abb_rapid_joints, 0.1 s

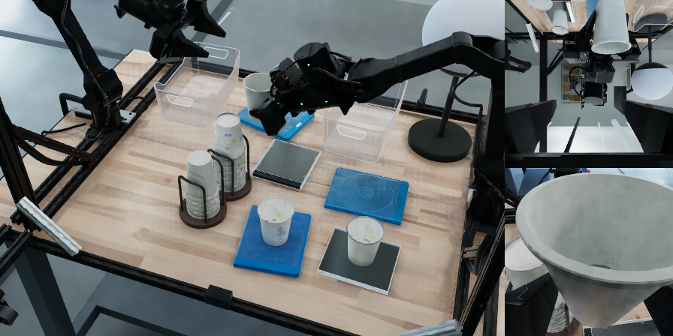R joints 7 99 67 2 15 8, -20 39 204, 15 87 -47, 99 -17 0, 58. L joints -18 58 63 -26 -16 -6, -60 130 358, -2 -94 -34, 100 -2 1, 79. Camera -977 -293 917, 70 26 -66, 34 -94 0
T_ROB_R: MoveAbsJ [7.0,99.3,67.3,1.8,14.8,8.4], vmax, fine, tool0;
T_ROB_R: g_MoveTo 58.1;
T_ROB_L: MoveAbsJ [-17.9,57.7,62.9,-25.9,-15.8,-5.7], vmax, fine, tool0;
T_ROB_L: g_MoveTo 79.0;

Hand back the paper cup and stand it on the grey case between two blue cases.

T_ROB_R: MoveAbsJ [7.1,99.8,62.2,6.2,19.7,11.7], vmax, fine, tool0;
T_ROB_R: g_MoveTo 55.6;
T_ROB_L: g_MoveTo 79.8;
